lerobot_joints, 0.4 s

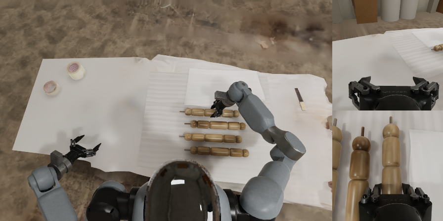R joints -18 56 -31 64 -6 -19 -69, 533 -183 23, 1 34 -94, 100 -5 0, 49. L joints 111 -68 -89 -114 -14 27 69, 303 449 221, 75 -34 -56, -41 -91 1, 102. Camera -1 0 1277, 40 7 -91, 3 -100 -6
{"right_j1.pos": -18.2, "right_j2.pos": 56.0, "right_j3.pos": -31.1, "right_j4.pos": 63.9, "right_j5.pos": -6.5, "right_j6.pos": -18.7, "right_j7.pos": -69.3, "right_grip.pos": 48, "left_j1.pos": 110.6, "left_j2.pos": -67.9, "left_j3.pos": -89.4, "left_j4.pos": -114.0, "left_j5.pos": -14.5, "left_j6.pos": 27.4, "left_j7.pos": 68.8, "left_grip.pos": 100}

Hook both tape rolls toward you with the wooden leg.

{"right_j1.pos": -17.0, "right_j2.pos": 52.4, "right_j3.pos": -27.3, "right_j4.pos": 71.9, "right_j5.pos": -2.8, "right_j6.pos": -23.6, "right_j7.pos": -71.1, "right_grip.pos": 6, "left_j1.pos": 108.2, "left_j2.pos": -70.1, "left_j3.pos": -80.1, "left_j4.pos": -118.3, "left_j5.pos": -12.8, "left_j6.pos": 27.4, "left_j7.pos": 62.7, "left_grip.pos": 94}
